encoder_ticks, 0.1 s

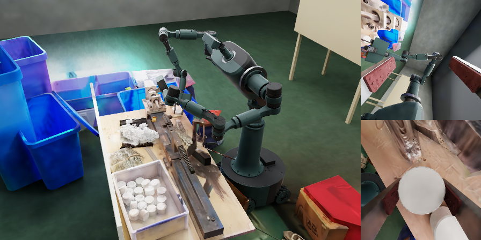R joints 42 73 90 115 -43 -43 -34, 288 -246 36, 30 41 -86, 81 -59 0, 48. L joints -31 87 -18 -60 -147 48 -42, 446 -81 387, -17 -98 -10, 36 -15 92, 78. Camera 928 1533 1268, -29 -77 -56, -94 35 0
2528,2877,3073,3358,1554,1563,1663,48,1691,3038,1846,1361,379,2593,1574,78

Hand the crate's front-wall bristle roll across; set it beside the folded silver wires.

2523,2879,3075,3352,1556,1566,1664,37,1691,3038,1846,1361,379,2593,1574,79
